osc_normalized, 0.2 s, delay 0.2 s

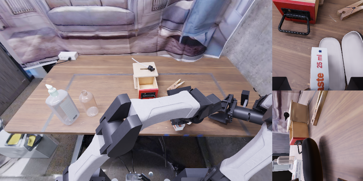R 295 -340 75, 62 69 -37, -3 -45 -89, 74. L 253 -155 84, 63 13 -77, 23 -97 3, 32. Camera -66 20 618, 69 1 -72, 1 -100 -1

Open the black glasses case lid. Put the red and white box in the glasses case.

[0.000, -0.001, 0.007, 0.001, -0.005, -0.002, -1.00, -0.004, -0.048, -0.018, -0.001, -0.035, 0.013, 0.31]
